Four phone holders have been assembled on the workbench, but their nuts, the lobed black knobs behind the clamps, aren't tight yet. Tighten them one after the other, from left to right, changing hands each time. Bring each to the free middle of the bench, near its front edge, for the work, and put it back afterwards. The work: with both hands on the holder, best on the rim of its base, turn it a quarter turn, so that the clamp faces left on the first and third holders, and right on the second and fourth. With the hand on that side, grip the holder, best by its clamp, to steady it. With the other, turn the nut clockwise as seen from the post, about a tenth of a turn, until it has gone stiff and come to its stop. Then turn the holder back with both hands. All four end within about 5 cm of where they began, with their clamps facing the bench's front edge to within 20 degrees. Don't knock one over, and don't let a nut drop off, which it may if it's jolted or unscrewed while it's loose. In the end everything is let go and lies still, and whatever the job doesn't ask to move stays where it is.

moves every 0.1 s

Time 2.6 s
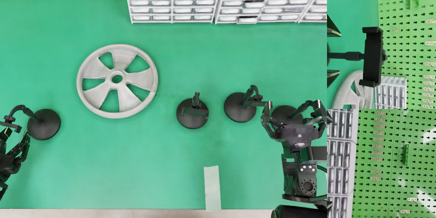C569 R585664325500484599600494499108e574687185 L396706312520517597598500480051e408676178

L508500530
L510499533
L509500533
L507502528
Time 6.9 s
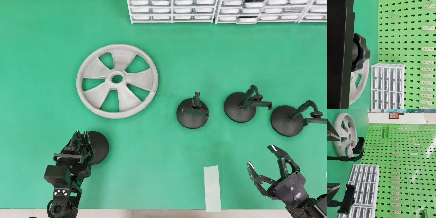C569 R564687290438498579579496562063e598679161 L448703308506516598600501493016e428685169

R461533491495476496483 L566505478499499499490
R460531492495476496491 L567505477499499499490e514503493
R459531493496476496500 L567504477e510502498
R459530493497475496500 L568503478499501500490
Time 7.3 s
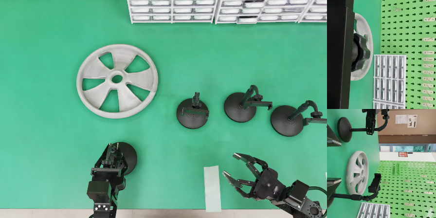C569 R549698286417506556556498583050e600679171 L469704300503517598600500496016e434686166

R459531494497475495500 L568501479500499500490
R459530495497476495500 L568502479e520504507
R459527495498478496500 L564504479499500499490e514504511
R460525496498480496500 L561503481499500500490
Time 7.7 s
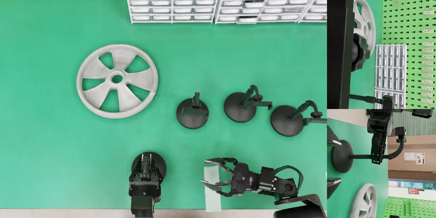C569 R531713282403515520520500598050e594680190 L496705291500517599600501500016e443688168

R465518499499486497500 L548504485
R469512501500491498500 L536507489e507502513
R477507501500495499500 L517508494e493501517
R482503501 L511506498
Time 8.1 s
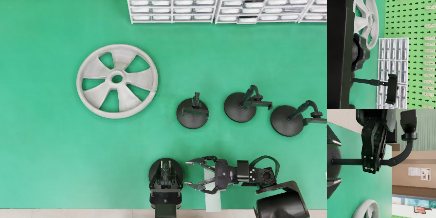C569 R521718282402518509509500600050e588680198 L507707288500518598600500500016e446689171

R491500501 L504504499
R495500500 L504504498e490500512
R498500501 L503503498e490500512
L504503498
